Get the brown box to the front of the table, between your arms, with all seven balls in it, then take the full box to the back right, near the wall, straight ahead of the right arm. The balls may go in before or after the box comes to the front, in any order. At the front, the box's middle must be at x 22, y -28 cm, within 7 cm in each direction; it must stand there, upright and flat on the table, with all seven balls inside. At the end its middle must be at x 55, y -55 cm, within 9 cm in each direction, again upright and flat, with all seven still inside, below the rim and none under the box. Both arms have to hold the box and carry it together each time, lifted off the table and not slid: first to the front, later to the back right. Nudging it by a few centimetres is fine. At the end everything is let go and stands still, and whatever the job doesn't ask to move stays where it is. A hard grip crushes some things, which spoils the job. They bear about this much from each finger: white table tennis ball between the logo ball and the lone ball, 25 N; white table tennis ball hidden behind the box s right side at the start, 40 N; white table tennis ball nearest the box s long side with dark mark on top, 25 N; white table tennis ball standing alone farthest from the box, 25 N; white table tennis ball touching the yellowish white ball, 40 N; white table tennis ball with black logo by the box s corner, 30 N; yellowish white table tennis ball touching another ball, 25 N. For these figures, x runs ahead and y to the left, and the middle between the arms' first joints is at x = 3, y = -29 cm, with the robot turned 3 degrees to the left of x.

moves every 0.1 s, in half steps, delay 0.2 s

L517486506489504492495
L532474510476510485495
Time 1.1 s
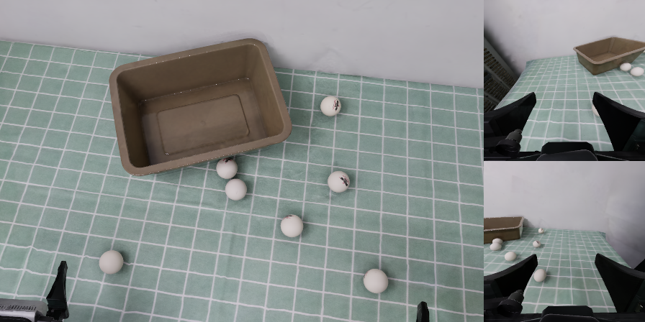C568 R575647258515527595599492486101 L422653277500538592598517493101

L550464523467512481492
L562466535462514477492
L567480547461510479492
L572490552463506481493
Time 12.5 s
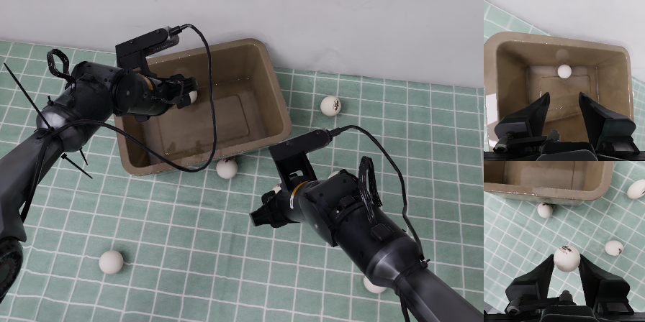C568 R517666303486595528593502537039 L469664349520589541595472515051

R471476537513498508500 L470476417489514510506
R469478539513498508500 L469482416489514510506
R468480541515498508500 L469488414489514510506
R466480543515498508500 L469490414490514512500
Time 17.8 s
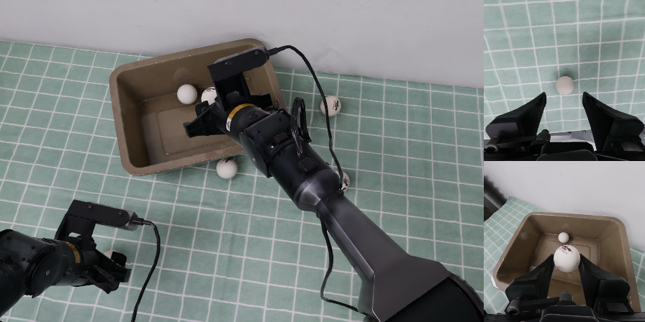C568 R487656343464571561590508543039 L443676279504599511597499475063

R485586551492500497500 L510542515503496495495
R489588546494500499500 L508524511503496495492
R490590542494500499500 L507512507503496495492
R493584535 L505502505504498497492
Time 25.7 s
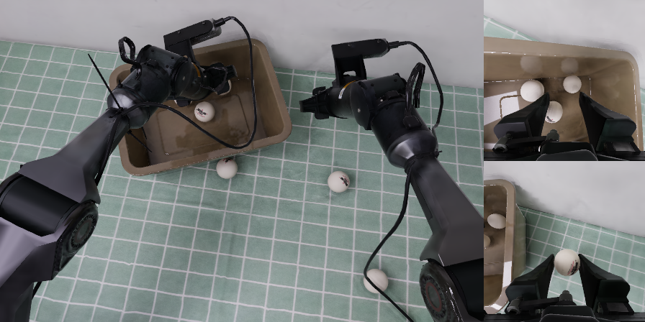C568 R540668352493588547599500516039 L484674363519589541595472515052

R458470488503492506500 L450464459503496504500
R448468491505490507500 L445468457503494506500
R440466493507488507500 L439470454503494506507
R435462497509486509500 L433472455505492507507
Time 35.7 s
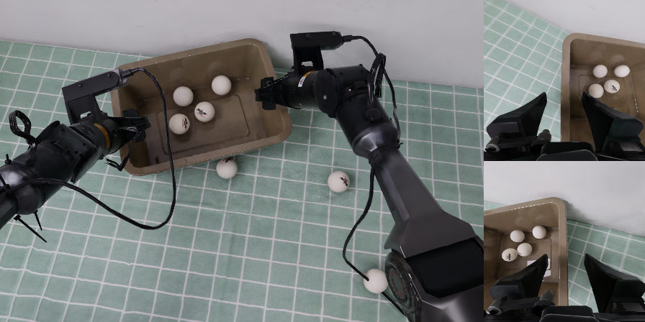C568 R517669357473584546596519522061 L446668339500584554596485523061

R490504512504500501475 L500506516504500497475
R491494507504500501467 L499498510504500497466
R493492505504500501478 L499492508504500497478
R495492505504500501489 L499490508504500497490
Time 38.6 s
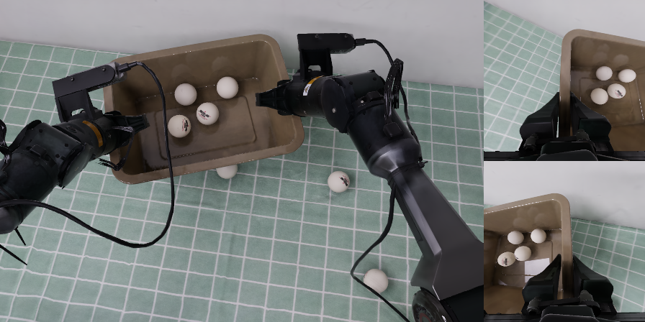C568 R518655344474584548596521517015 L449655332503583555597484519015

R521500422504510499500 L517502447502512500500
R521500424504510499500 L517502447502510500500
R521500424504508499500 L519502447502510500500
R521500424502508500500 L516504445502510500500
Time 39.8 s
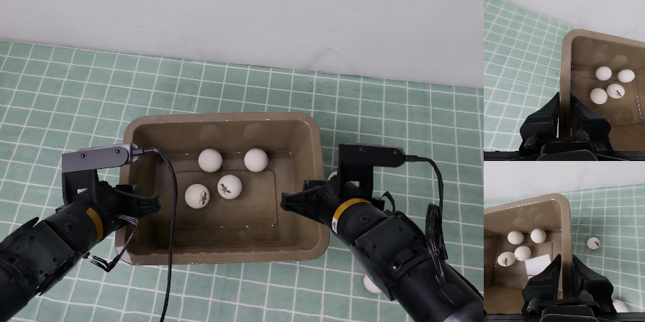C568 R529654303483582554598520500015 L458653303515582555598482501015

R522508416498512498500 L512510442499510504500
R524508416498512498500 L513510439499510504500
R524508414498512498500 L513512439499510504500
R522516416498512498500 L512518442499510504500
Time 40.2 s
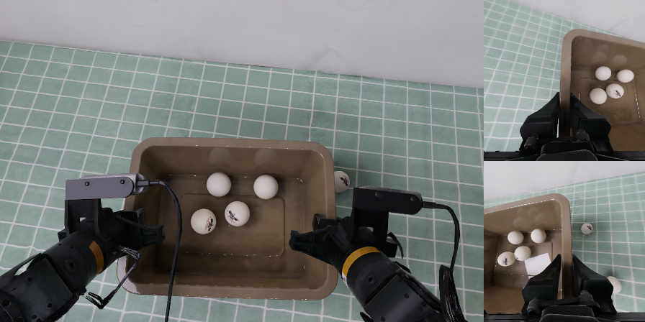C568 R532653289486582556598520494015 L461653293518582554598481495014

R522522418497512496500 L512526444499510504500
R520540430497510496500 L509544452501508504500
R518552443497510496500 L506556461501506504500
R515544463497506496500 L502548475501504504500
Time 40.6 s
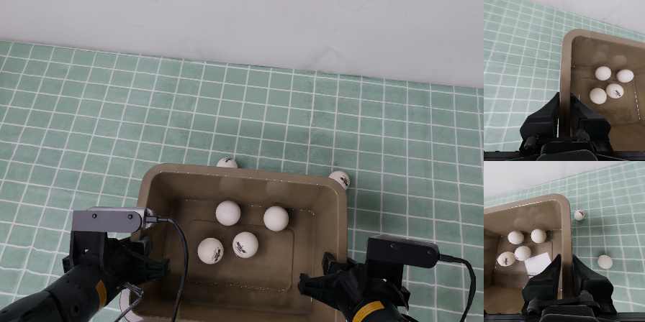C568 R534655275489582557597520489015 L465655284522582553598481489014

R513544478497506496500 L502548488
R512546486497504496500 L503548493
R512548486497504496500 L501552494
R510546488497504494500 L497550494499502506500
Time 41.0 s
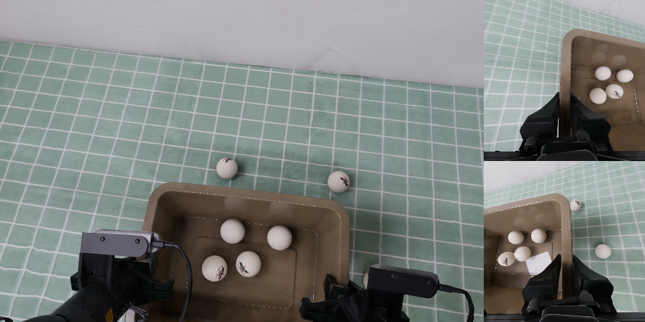C568 R535661270490581558597521487015 L466661279523582553597481487014

R509536491497504494500 L493538497499500506500
R507532495495504495500 L493534497499500506500
R506530497495502497500 L496532499
R506530497495502497500 L495534497
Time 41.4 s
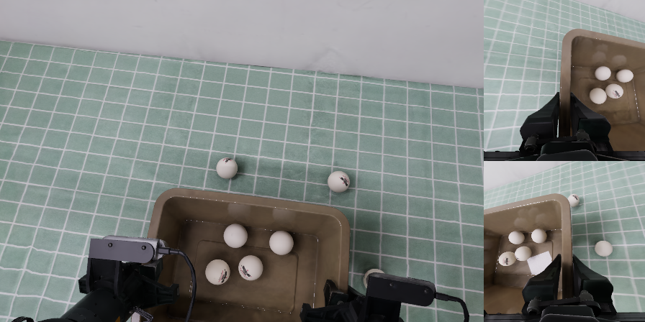C568 R536665268491581559597521486014 L467665279524581553597481486014

R507532495495502495500 L496534499
R505530495495502497500 L494532499
R505526495495502497500 L494528499
R506522497495502495500 L494524499
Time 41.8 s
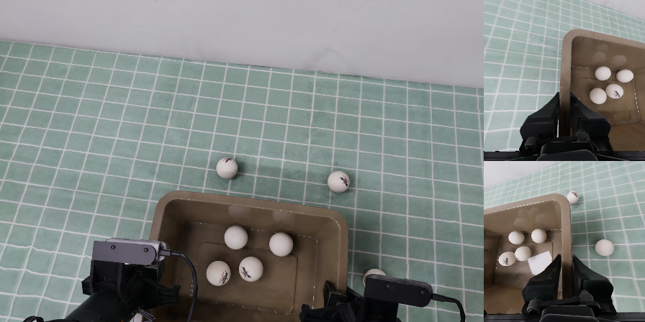C568 R536668268491581558597521486014 L467668279524581553597480486014

R506516497495502495532 L493518497499500504532
R505512495495502497532 L493514497499500504532
R505512495495502497520 L493514497497502507521
R505512495 L493514497497502507500
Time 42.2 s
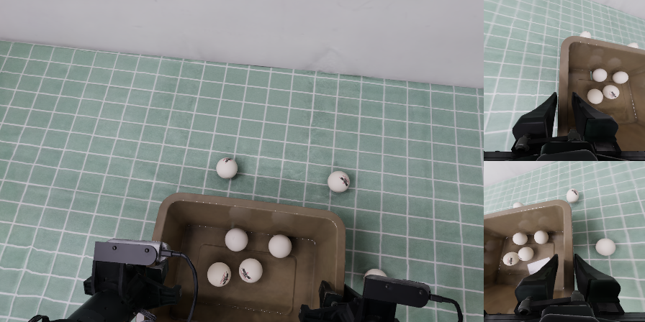C568 R536670268491581558597521486034 L467669279524581554597480487034

R506512497 L493514497497502507500
R506512497 L495514497
R506510497 L495512497
R504508497 L495512497
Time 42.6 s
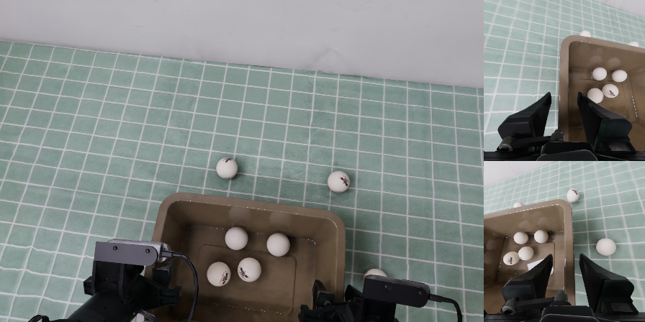C568 R536670268491581558597521486045 L467670279524581553597481486046

R504506497 L497510496
L498508498
L498504498
hold
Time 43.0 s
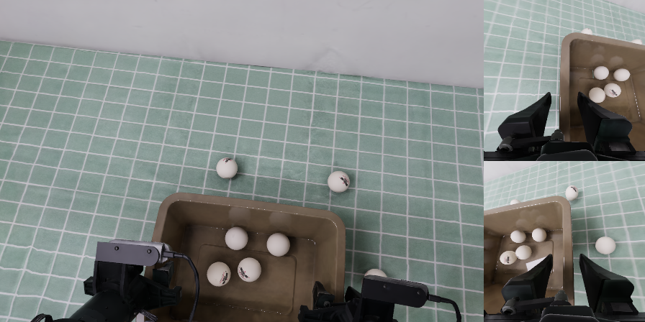C568 R536671268492582557597520486045 L466671278523582553597482485046

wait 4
L497480492
L494460485
L490426475
L490398471
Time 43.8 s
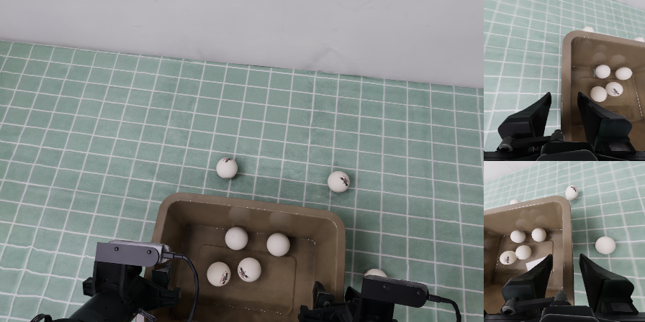C568 R536671268492582557597520486045 L466670278522583552597483485046

L517414489
L542442508
L566470525502502500500
L580482533502506500500
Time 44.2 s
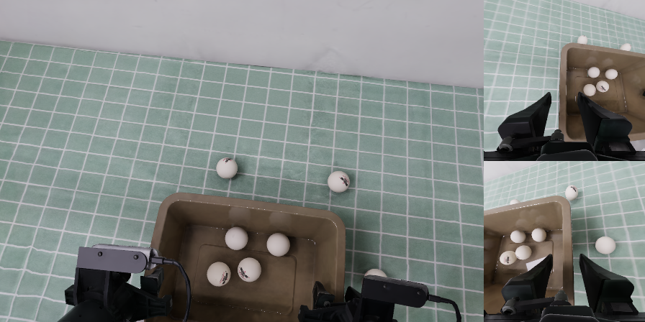C568 R536671268492582557597520486045 L465659274521583552598484486046

L582492537500510502500
L587492540500516502500
L587492542500520502507
L587494540499520504507
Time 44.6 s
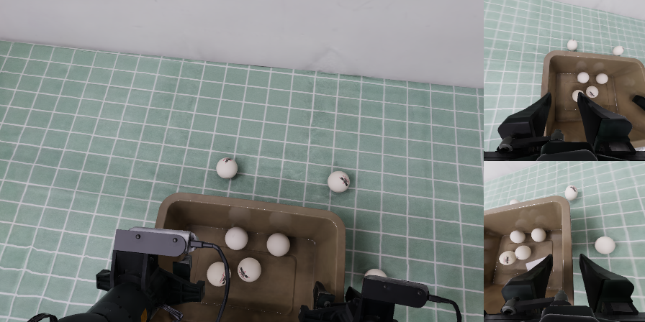C568 R536671268492582557597519485045 L477657279520584551598486484046

L587496540499520504507
L589496540498520502505
L587496540498520502507
L587496540498520502505
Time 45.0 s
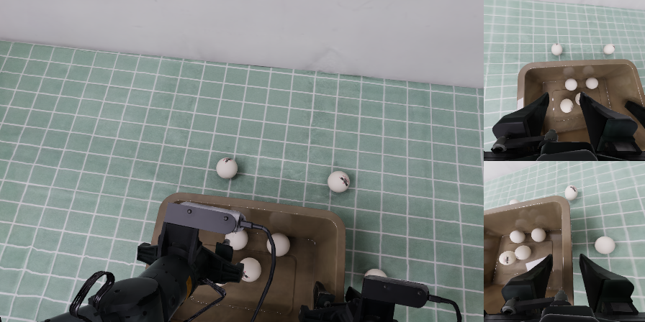C568 R536671268492582557597519485045 L490658286522585547596490474055

L587496542498520502506
L587498542498518502500
L583500540499518504500
L578502539499518506500
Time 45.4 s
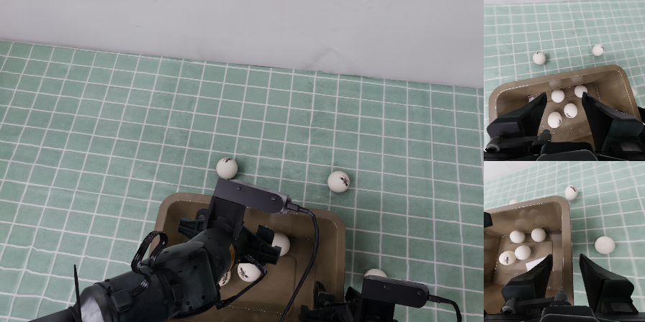C568 R536671268492582557597519485045 L504659292524587543593492464063

L576504539499518506500
L576504539499518506500
L574506540499516506500
L574506538497516507500
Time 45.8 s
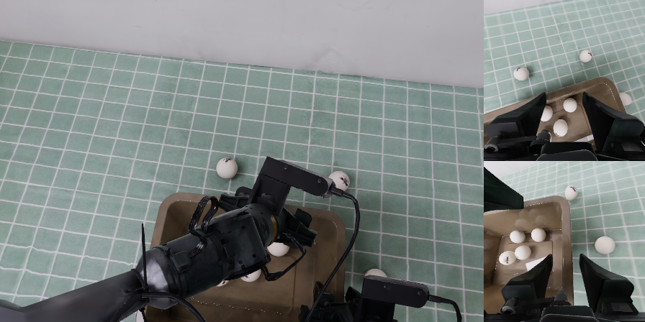C568 R536671268492582557597519485045 L516661298526588540589494455063

L572510538497518507500
L570512538497518507500
L548506525499512504500
L540508523499510504500
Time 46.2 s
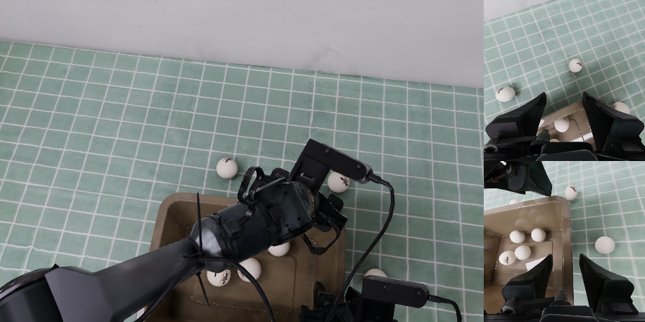C568 R536671268492582557597519485045 L529665305526590535585497447063

L537508521499510504500
L540508523498510502500
L528504514498508502500
L522504511
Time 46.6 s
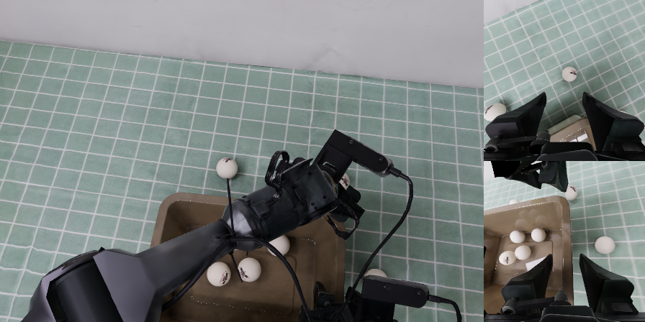C568 R536671268492582557597519485045 L538669310525591532580499440063

L518502510
L516502510
L514502510500502500500
L514502510
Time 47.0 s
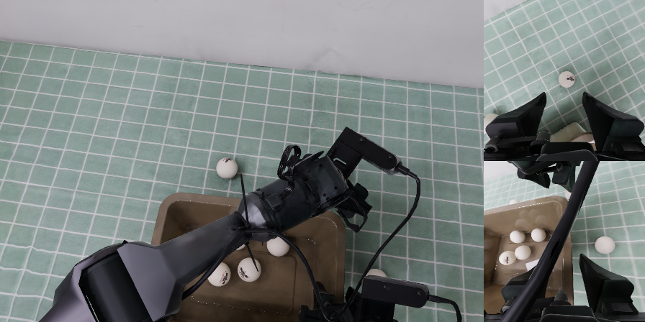C568 R537671268492582557597519485045 L541672311525592530578499438063

L511500508
L513498508
L511496506502502498500
L509492505
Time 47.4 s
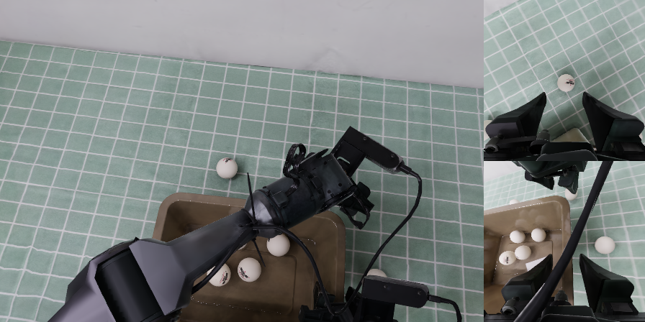C568 R537671268492582557597519485045 L543675313525592530578500437063

L504488501
L504486501
L505484503
L506486501
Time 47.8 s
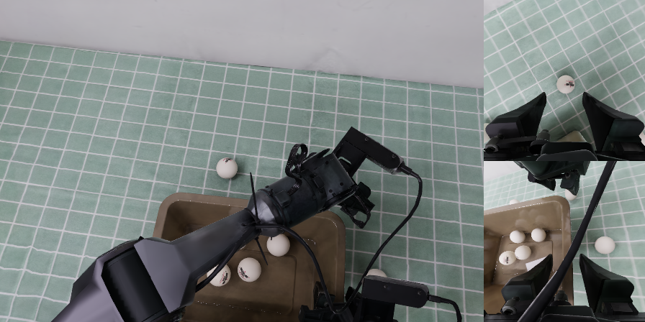C568 R537671268492582557597519485045 L543676313524592530577500436064

L504486501
L504488501
L504490501
L502490502
L500494500
hold
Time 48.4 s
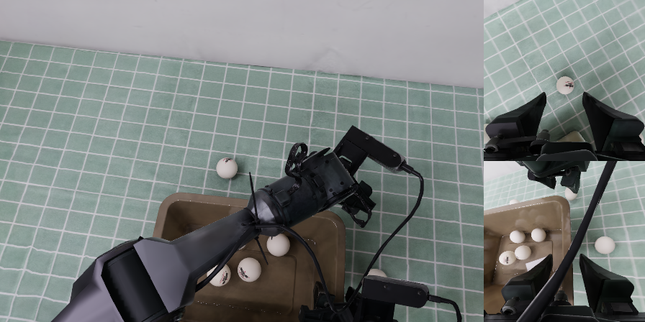C568 R537671268492582557597519485045 L544675314525592530577499436064

hold
hold
hold
hold
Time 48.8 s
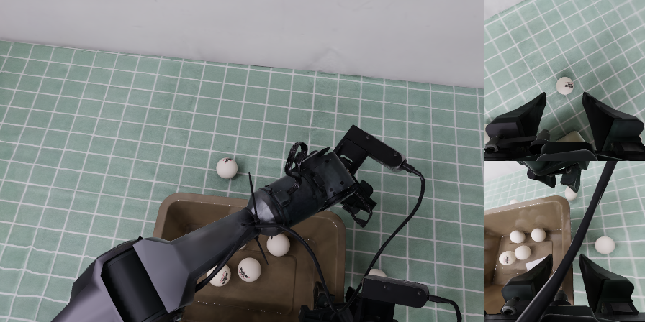C568 R537671268492582557597519485045 L544674314526592530577499436064

hold
hold
hold
hold
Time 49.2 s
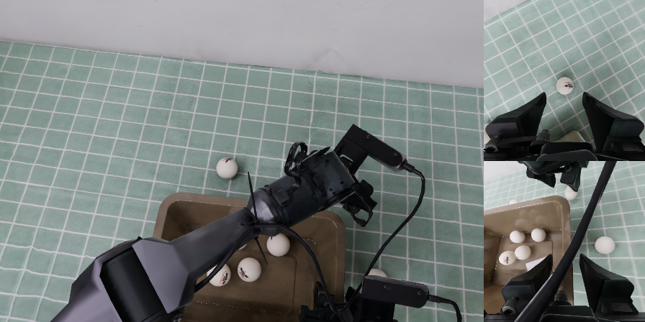C568 R537671268492582557597519485045 L544674314526592530577499436064

R501482494 L509518507
R502464488 L516536512
R513442480500496498500 L521548517
R517426477500490500500 L521560519
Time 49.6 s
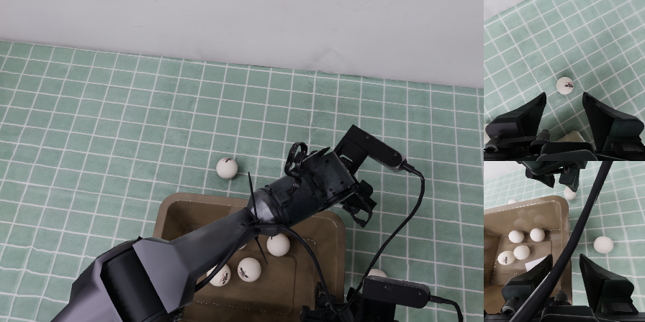C568 R537671267493582556597519485045 L544674314526592530577499436064

R520440483500484498500 L517554518498500502495
R519460489497478496500 L514544514498500500495
R520472495497476496506 L507530507498500502492
R518474497497474496506 L503520504498500502492
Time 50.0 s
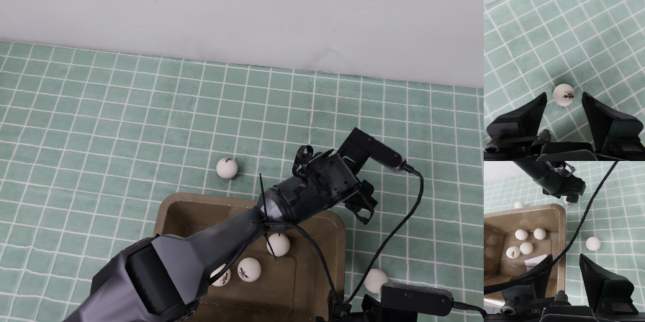C568 R540662264492583555598517488045 L547682316526592530577499437062

R516480502497474496507 L500512500498500502492
R515484504500474498505 L498508500500500502492
R515488508500474500507 L498508498498500502492
R514486512502472502505 L498506498498500502492
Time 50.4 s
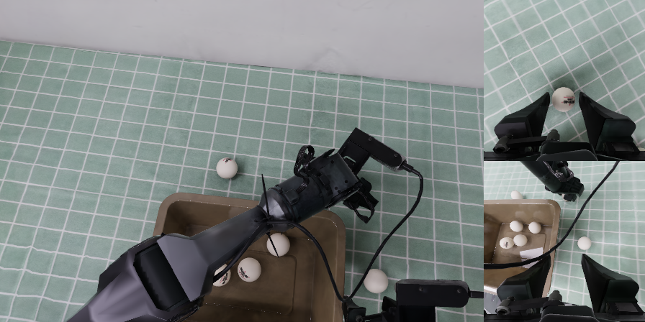C568 R546661262491587549599511499053 L548684317526592530577499437050

R512488514504472499505 L493494495500500502492
R511490517504472499500 L491482491500500502492
R513492520506474499500 L483460482500500500493
R515494520506474497500 L480438477500500500494
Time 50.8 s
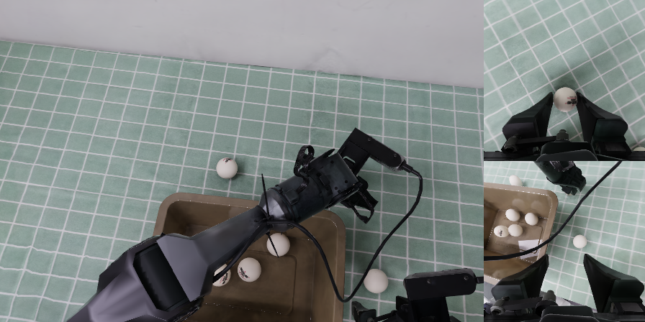C568 R550663261487589543599510510060 L548684317525592530578499437040

R515494520504476497500 L475422469502500498495
R515498518502478498500 L475416465502500498495
R510498515502482498500 L475430467502500500506
R512500516502482498500 L472436462493490497500
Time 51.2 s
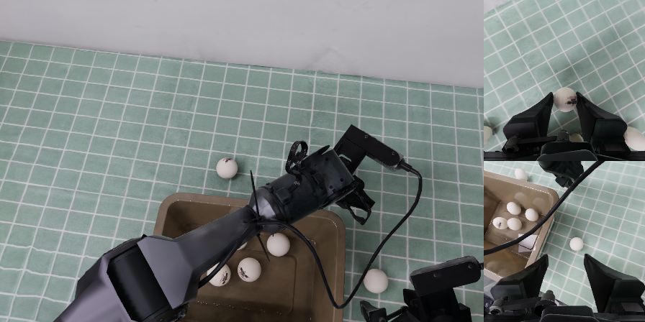C568 R553663263482590540597508525061 L543675314525592529578499437039

R516502516501480496500 L465440455486480498500
R517506520501476496500 L456446448479472497500
R517508520501476494500 L453450442477468495500
R517510520501476494500 L451466438475466494500
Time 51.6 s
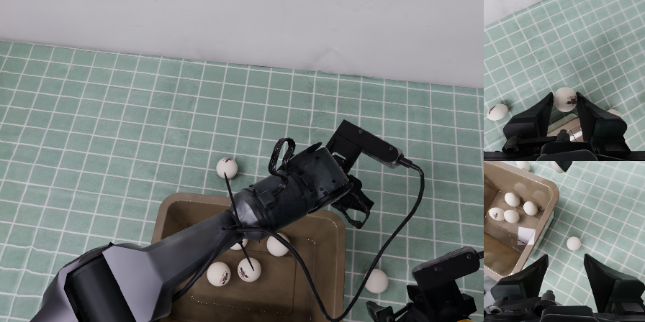C568 R555665263480591537594507533061 L539665310525593529580497440039

R517510520499478494500 L450478436475466496500
R511504517502484498500 L465490455481476497500
R507504517504488497500 L470498458484480498500
R502506516504490497500 L472502460486482498500
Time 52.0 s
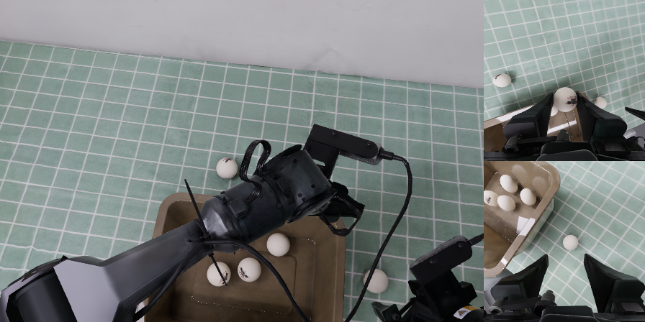C568 R558669264478593530588506546061 L530657301523595521590487459039

R503506518504492497500 L472502460485482496500
R503502520504494497500 L481500468489484496500
R505502521506496497500 L490504475493486495500
R505500521506496497500 L495508482495488495500
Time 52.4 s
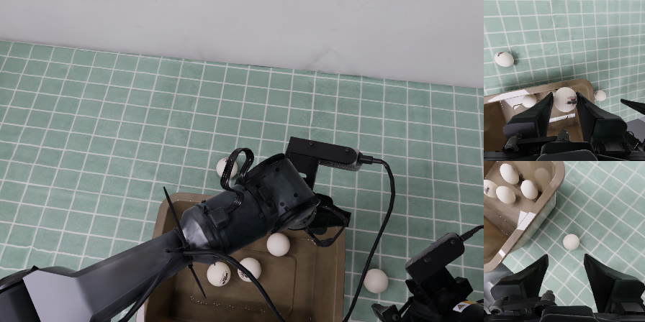C568 R558671264477594526585507552061 L524657295521597515594484470039

R505500521508496497500 L496510484495490495500
R505498521508496497500 L498510486495492495500
R505498523508496499500 L498510486495492495500
R505500521506498499500 L498508488495492495500
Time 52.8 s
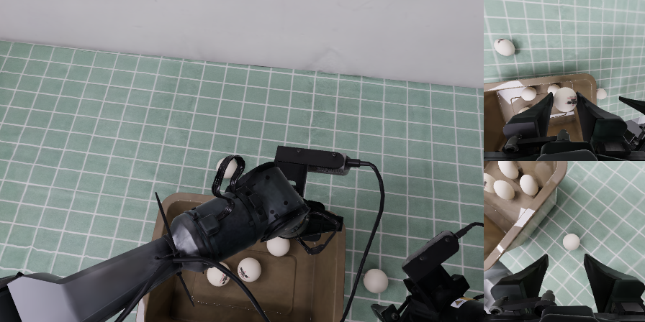C568 R558673265477594524583507555061 L522659292521597514596482477039

R505498521508498499500 L499508490495492497500
R505494521508500497500 L501504492497494496500
R505492521508502497500 L503500495
R505492520508502499500 L506498497
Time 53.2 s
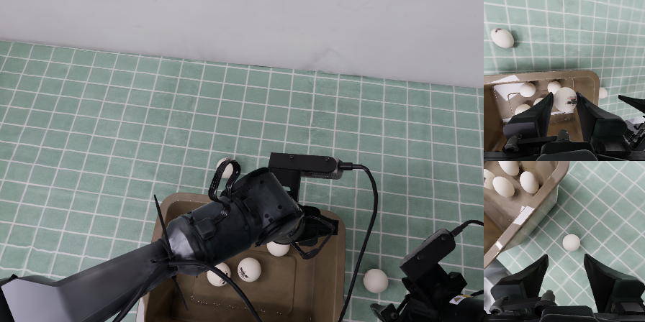C568 R558674265476594523582507557061 L520660290522597512596481481039

R507492517508502499500 L506498497
R505492518506502499500 L506498497
R504494516 L506498497
R501496510 L504498499
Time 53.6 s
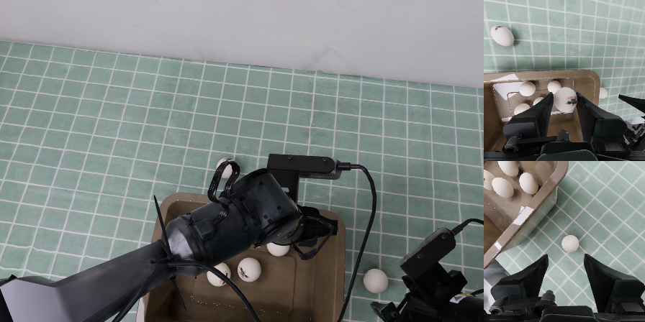C568 R558674266476594524582506557061 L520661290522597511596480482039

R501498504
hold
hold
hold
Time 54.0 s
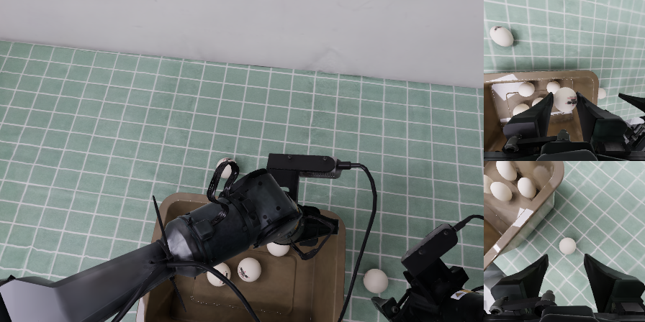C568 R559673267477594526582505557061 L521660290523597512596479483039

R497522505 L502516484
R493544507498500498500 L503534467
R489562510 L504550459
R485570508 L504558459500502502500
R485560508498498498495 L503562467
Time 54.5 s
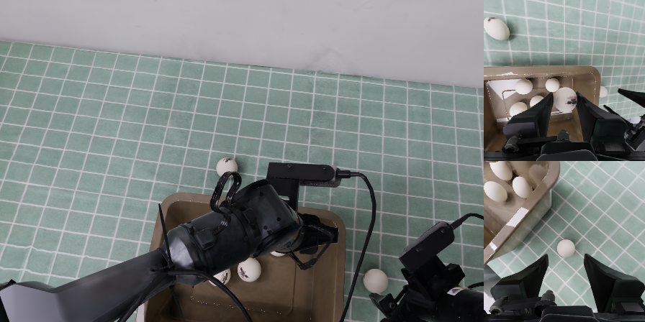C568 R558676269477594526583505556061 L521664287523597511596479483039

R487550506498498500495 L504564471
R490530501500498500492 L503570477
R493518495500498500492 L501576480
R495508491498498498492 L500572486
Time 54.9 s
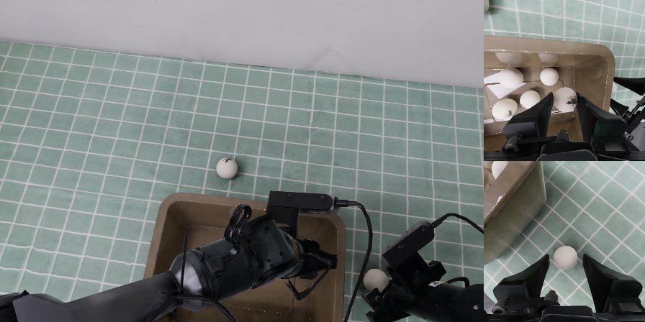C568 R557685271477594526583505556057 L522671280524597510596478483039

R496506488496498499492 L499564490
R496504488496498501492 L497544496503502504514
R499502490498498500492 L496530501503502504508
R502488486498498500492 L496518503503502504509
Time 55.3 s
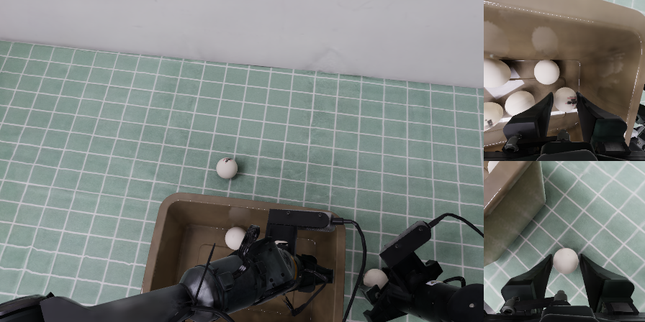C568 R556686272477594527583504555044 L522682276524596511596478484041

R504474483498498500492 L497512505
R507444479498498500493 L487494510
R509420476498498500495 L480478515
R499392478498498500506 L464446528503504504500
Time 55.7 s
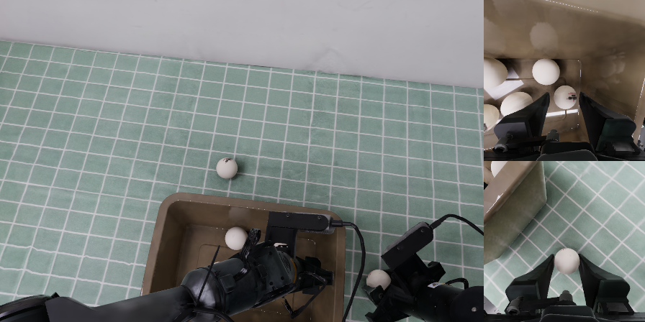C568 R557684271478594526583504556039 L522683276525596511596477484052

R491378477 L449418540
R467386481496506501500 L437410556503504510500
R447400485494512501500 L432412562506504513500
R434428493488524502500 L437430566506506515508
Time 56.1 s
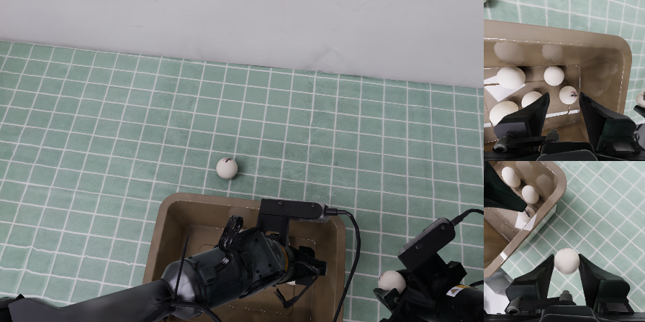C568 R556668268477594526582504557039 L518674281525596513596478482052

R432448502486534502500 L441448565508506515508
R428466506486540502500 L444468571508506515508
R427480511484542502500 L446480575510506515505
R427490515484542504500 L447492578510508515500
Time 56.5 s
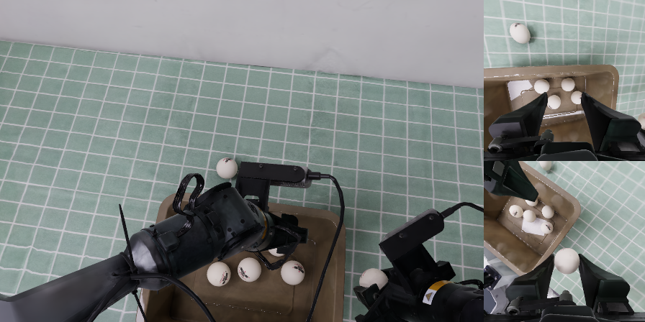C568 R544656268478595523588509547039 L509663290520597515597483480060

R428494517484542504500 L449504580510508515500
R426496517484542502500 L449516582509506517500
R426498517486542502500 L451528580509506517500
R451498511490528501500 L464524556504506516500
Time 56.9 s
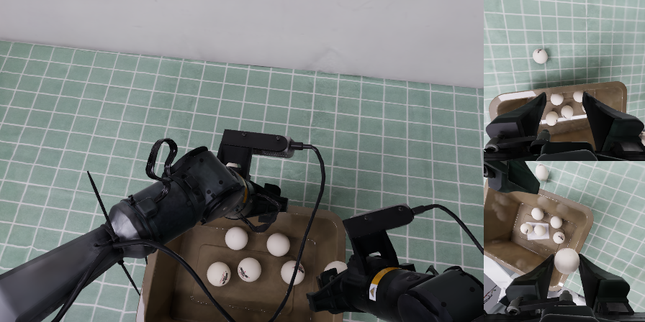C568 R532655270481596519596514525039 L502660302517597520597488477063

R459500510492526501500 L469526551504506514500
R461502510492522499500 L475524550506504511500
R459502510492524499500 L475526550506504511500
R471500506494518499500 L480522541505504509500
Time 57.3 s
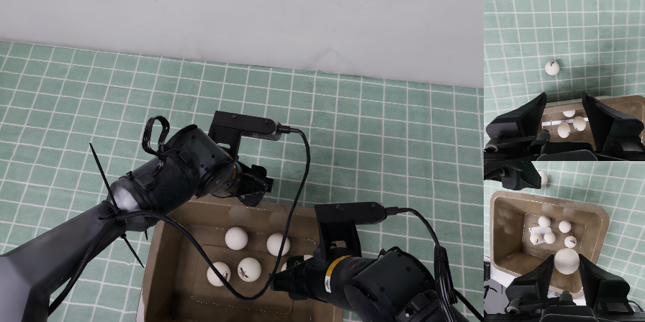C568 R522655273483597516598516507039 L497663311512597522597493475063

R480504505496514499500 L487522536505504507500
R486506504496512499500 L490522532505504505500
R486508504498512498500 L492522529505502505500
R489506506498510498500 L492522527505502505500
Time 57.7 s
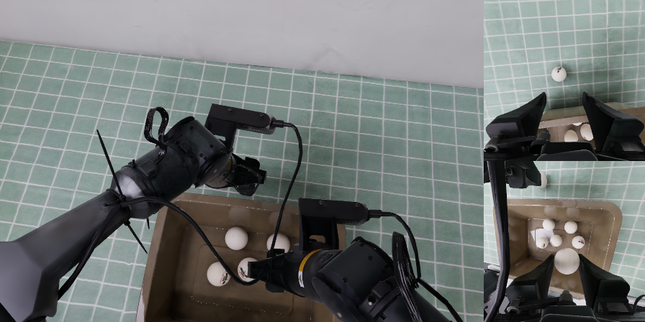C568 R516656273484598514598517496039 L495666315509597523597497474063

R489504506498510500500 L492520525505502505500
R487504508500508500500 L491520524503502506500
R487504508500508500500 L491522524503502506500
R489502508500506500500 L491520522
